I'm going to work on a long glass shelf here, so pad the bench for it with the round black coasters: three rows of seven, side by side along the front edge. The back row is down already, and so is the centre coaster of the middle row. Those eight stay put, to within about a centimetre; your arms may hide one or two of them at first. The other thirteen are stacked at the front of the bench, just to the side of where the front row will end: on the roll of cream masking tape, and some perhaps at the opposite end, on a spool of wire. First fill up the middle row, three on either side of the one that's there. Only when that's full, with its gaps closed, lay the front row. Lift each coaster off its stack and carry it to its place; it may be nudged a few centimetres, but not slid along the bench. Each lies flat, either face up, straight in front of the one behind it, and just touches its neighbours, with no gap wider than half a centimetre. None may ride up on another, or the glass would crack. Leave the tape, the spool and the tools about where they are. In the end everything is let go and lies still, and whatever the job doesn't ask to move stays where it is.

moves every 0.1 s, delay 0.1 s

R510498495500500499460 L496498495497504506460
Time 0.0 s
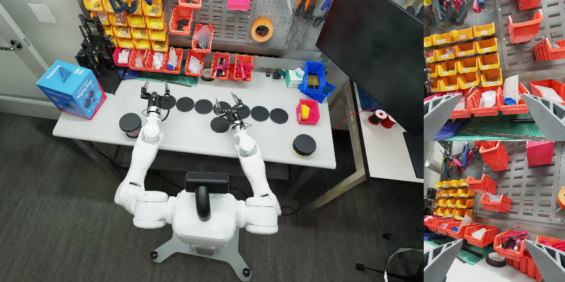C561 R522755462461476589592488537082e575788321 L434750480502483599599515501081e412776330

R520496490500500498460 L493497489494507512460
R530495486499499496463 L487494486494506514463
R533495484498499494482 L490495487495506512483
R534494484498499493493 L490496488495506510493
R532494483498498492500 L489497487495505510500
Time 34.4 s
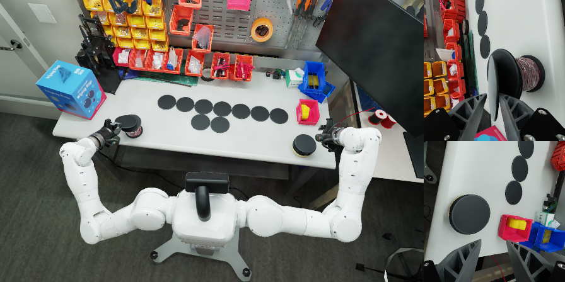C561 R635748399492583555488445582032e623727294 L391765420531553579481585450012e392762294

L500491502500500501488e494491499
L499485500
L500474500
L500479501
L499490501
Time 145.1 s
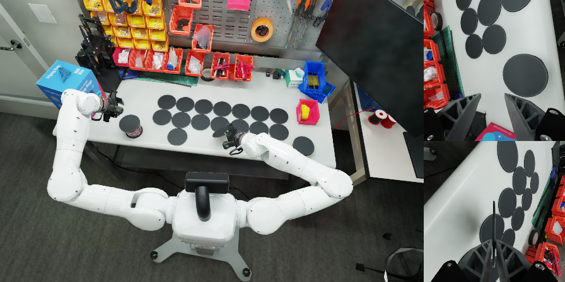C561 R522771412459571558459429558004e617714327 L396747432519585550470553421031e385704317

R463506499500497500497
R463507499
R463508499500498500497
R464511499
R465514500
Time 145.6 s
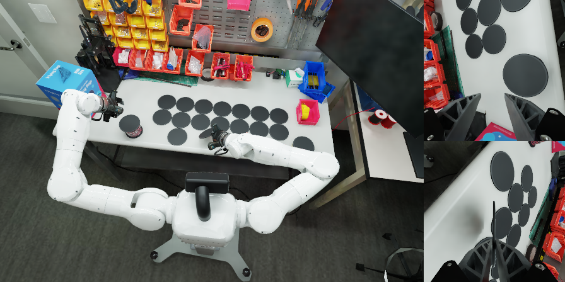C561 R504774413458571557458429557004e607712343 L396747432519585550470553421031e385704317

R466515499
R471515500
R475515501
R487513499500499500514
R497510497500499500509
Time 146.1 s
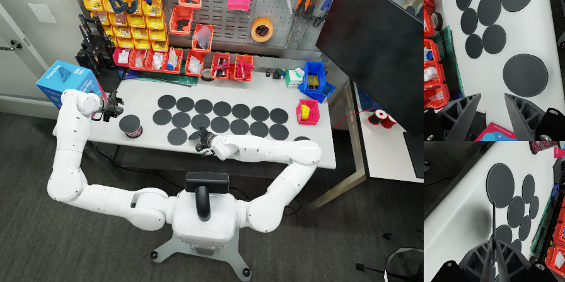C561 R491781413457571556457429556006e598714353 L396747432519585550470553421031e385704317

R504512495500500499515
R505515493500500499509
R505519492500499500516e505513498
R506522493499500500511e506515497
R504516494499500500507
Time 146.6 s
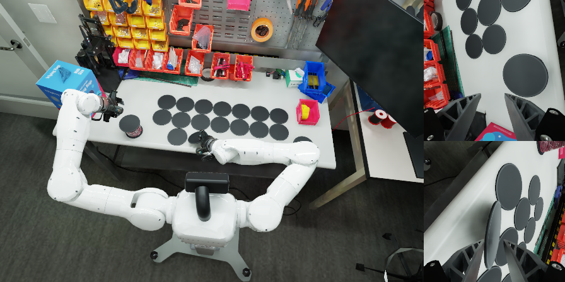C561 R493788411457571556457429556030e598718353 L396747432519585550470553421031e385704317

R502513496
R502513497
R503515496
R503511496
R503509496
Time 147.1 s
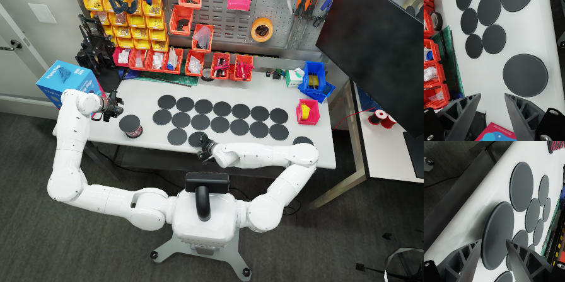C561 R494794410457571556457429556031e599721353 L396747432519585550470553421031e385704317

R503508496
R502506497
R503503496496500497500
R505502494492500494500
R504500495492500493500
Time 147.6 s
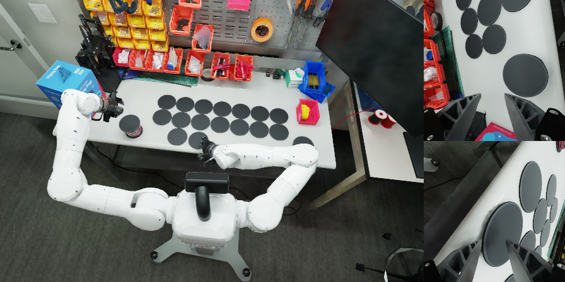C561 R496797407460576552454435560031e599721353 L396747432519585550470553421031e385704317

R502499498496499496500
hold
hold
hold
hold
